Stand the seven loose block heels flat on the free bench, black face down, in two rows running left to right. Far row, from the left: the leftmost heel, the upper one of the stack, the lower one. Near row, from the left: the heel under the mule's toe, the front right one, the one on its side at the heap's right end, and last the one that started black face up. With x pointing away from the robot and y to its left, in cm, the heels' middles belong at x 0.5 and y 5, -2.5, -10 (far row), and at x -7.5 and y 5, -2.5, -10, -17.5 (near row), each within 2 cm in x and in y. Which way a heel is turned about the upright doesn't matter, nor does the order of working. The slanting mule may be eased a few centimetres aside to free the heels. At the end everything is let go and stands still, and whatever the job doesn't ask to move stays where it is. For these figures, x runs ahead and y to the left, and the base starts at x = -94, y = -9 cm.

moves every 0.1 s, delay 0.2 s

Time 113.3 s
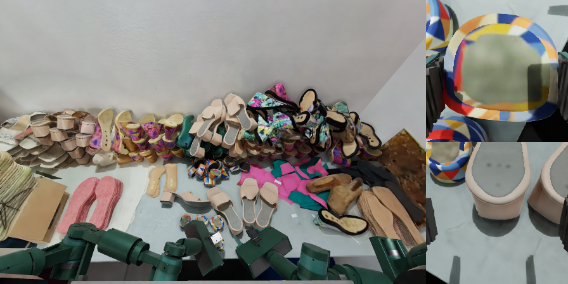C550 R529687290470579554588501548070e620641250 L504696282536592519548500412057e408635277 E500550

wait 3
L500507500500501499500
L500513500
L499514500501501500500
L500514500502502500500
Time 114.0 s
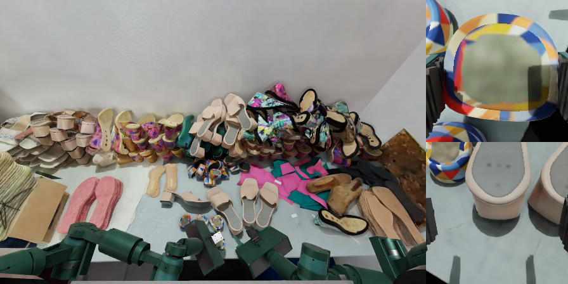C550 R529687290470579554588501548070e620641250 L504698283536591519548500412057e408635277 E500550

L500514500
L500511500501501499500
L500507500
L500506500
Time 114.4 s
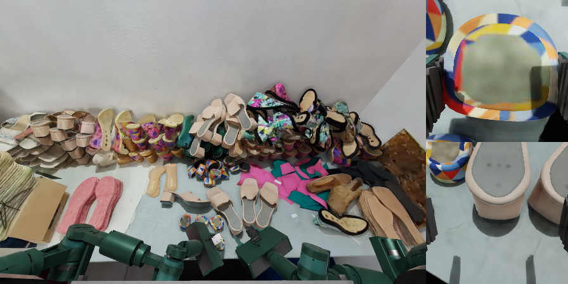C550 R529687290470579554588501548070e620641250 L504703283537591521546501411057e407635276 E500550

L500504500500500500514
L500501500500500500512
L500500500500500500506
hold
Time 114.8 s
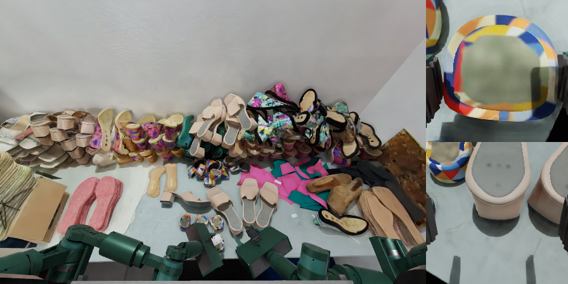C550 R529687290470579554588501548070e620641250 L504705283538590521546502411066e406636276 E500550

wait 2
L499495499
L498489499
L498487499
L498487499
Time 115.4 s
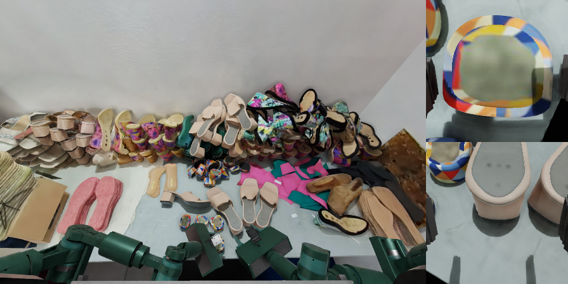C550 R529687290470579554588501548070e620641250 L504704282538590521545501411070e406636276 E500550

L498486499
L498486500
L498487499
L499491499
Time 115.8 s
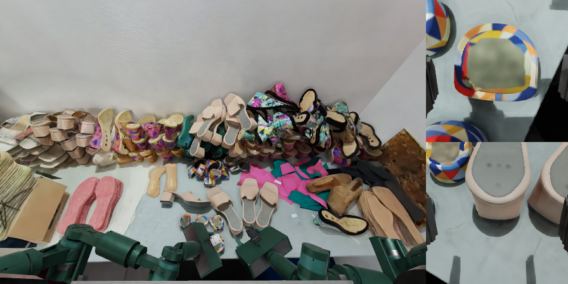C550 R529687290470579554588501548070e620641250 L503698282538590521546502411070e406635277 E500550

L500496500
hold
hold
hold
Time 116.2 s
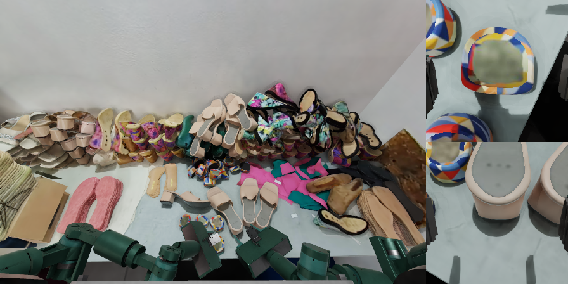C550 R529687290470579554588501548070e620641250 L502695281538590521546502411070e406635278 E500550

L500497513499496500500e502497507
L503485545497486498500e506489525
L505469576496475496500e511478542
L508456587495471494500e514471549
L508452575494474493500e512470544
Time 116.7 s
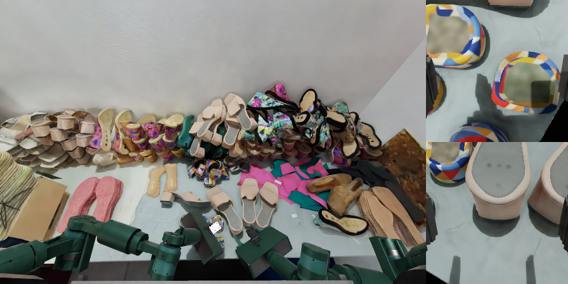C550 R529687290470579554588501548070e620641250 L503690294536590523559497419070e407632284 E500550

L506465546496484495500e508479528
L503485519499494498500e503491511
L501497503
hold
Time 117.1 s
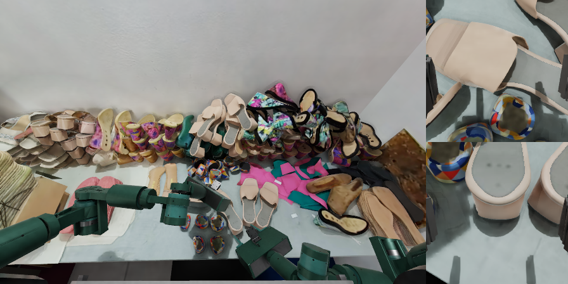C550 R529687290470579554588501548070e620641250 L506674321535589528580487441070e412622299 E500550

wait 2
L500504505500497500500e501502498
L499512517502490500500e504505492
L496522528505482499500e508509484
L492529535508476499500e512512478
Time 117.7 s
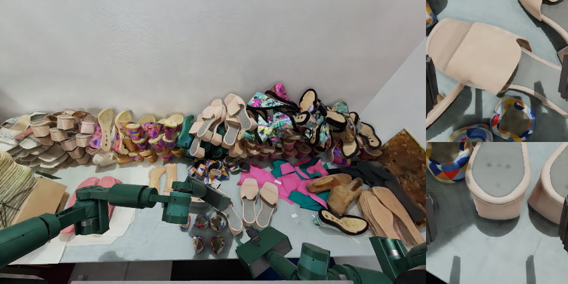C550 R529687290470579554588501548070e620641250 L506676323533589530583488445070e413622298 E500550

L486532536509475500500e515512474
L482530532510477501500e515511474
L482528523510481501500e515509475
L486519515509487501500e511507479
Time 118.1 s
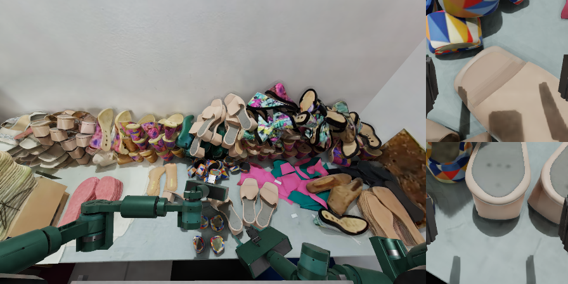C550 R529687290470579554588501548070e620641250 L501688338520584550597491476070e417626289 E500550

L491512507506493501500e507504487
L498504502502498500500e503501495
hold
hold
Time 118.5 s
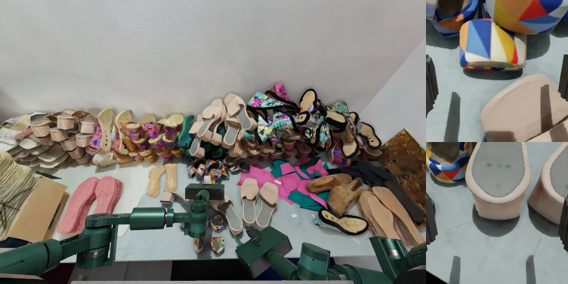C550 R529687290470579554588501548070e620641250 L496695344509579561600494493070e421629282 E500550

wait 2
L502504504499501503506
L503508509499501506506
L504507509499501505500
L502508508
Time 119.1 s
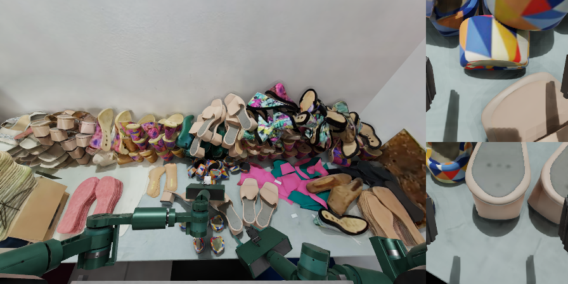C550 R529687290470579554588501548070e620641250 L496697345507579560600497493074e423628282 E500550

L502510507e505494508
L501512507e504494508
L501511508
L500511508
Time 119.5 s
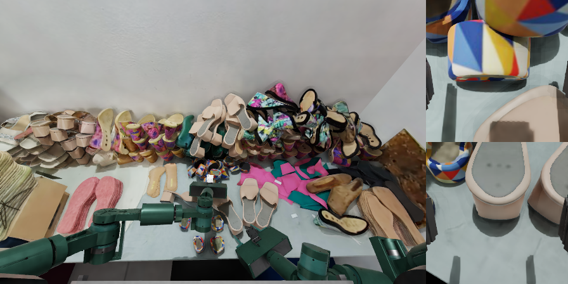C550 R529687290470579554588501548070e620641250 L497701348505580560600500491075e428625284 E500550

L501510506
L501506503
L500503501
L500501501500500500495e499497506
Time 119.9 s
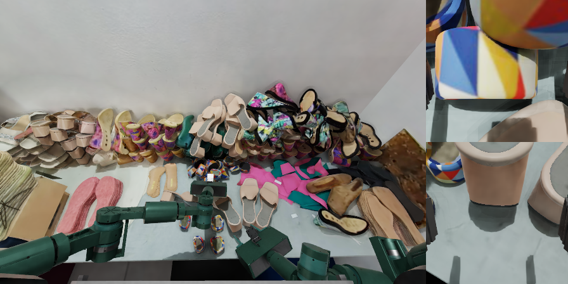C550 R529687290470579554588501548070e620641250 L498705351505580560600500492075e430623284 E500550

L500500500500500500495e499497507
L499500501500500500490
L499501500500500500490
L500501500500500500490
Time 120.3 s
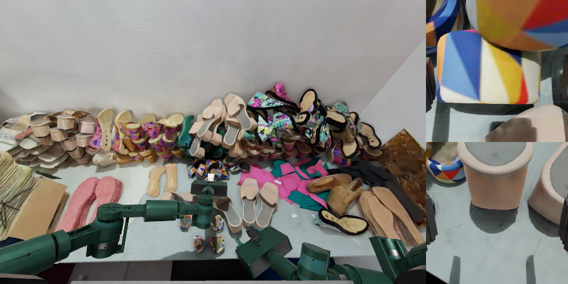C550 R529687290470579554588501548070e620641250 L499705352506580560600499491069e431622286 E500550

L500500500500500500490
L500500500500500500490
L499501501500500500490
L500500500500500500495
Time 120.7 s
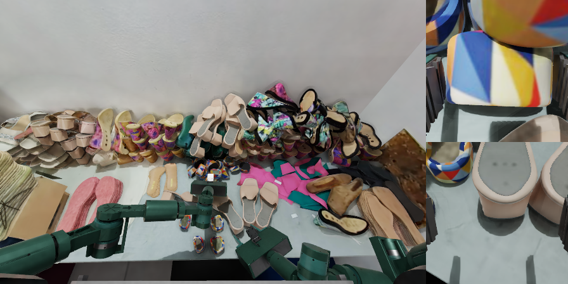C550 R529687290470579554588501548070e620641250 L498705352506580560600499491060e430623286 E500550

L500500500500500500495
L494499500500500500495
L488498500500500500505
L486498500
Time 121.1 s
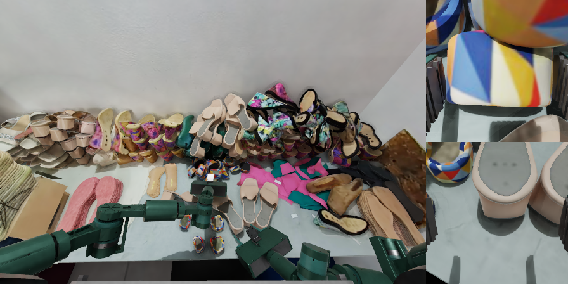C550 R529687290470579554588501548070e620641250 L498705352506580560600499491059e430623286 E500550

L485499501
L488499501
L491499500
L494494498e491498509
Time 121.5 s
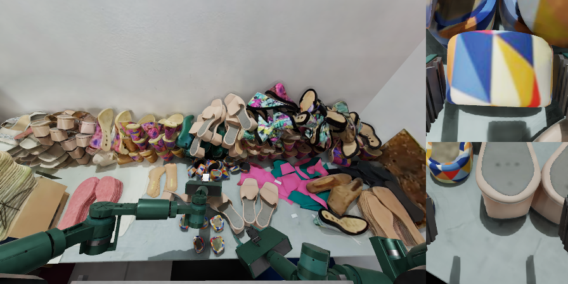C550 R529687290470579554588501548070e620641250 L492704352505580560600500491059e423625288 E500550

L496489496e492497510
L497487496
L497488496
L497488496
